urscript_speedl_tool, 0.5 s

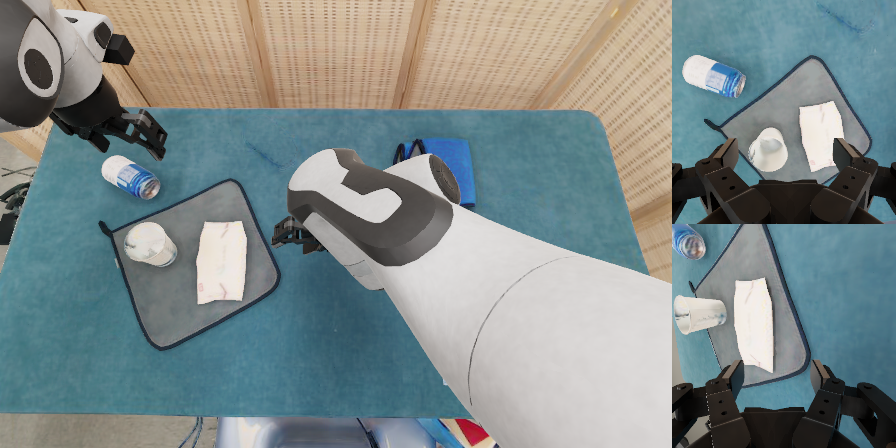R -73 644 207, -64 77 -1, 77 64 1, 60. L -319 501 318, -1 100 0, 99 1 -16, 85. Camera 773, 1 93 36, 100 -1 0

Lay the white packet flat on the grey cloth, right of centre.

halt
